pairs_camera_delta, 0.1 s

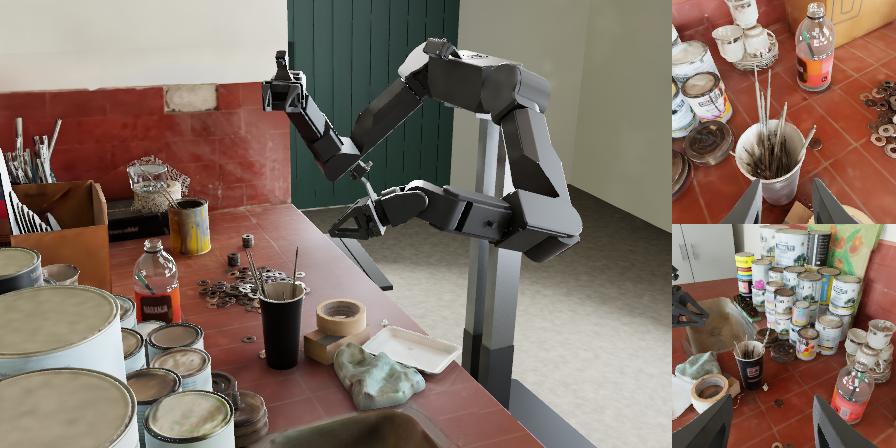R -140 -274 1778, -14 50 -85, -99 -5 13, 46. L 1 11 1462, -90 35 25, 16 -25 95, 27. Base. Camera 792, 0 -94 -34

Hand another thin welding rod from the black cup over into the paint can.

R: position x=+0 y=+0 z=+0 rotation rx=+0.0 ry=+0.1 rz=-0.1 grip=+1 | L: position x=-9 y=+13 z=+9 rotation rx=-2.7 ry=+4.4 rz=+3.5 grip=+1
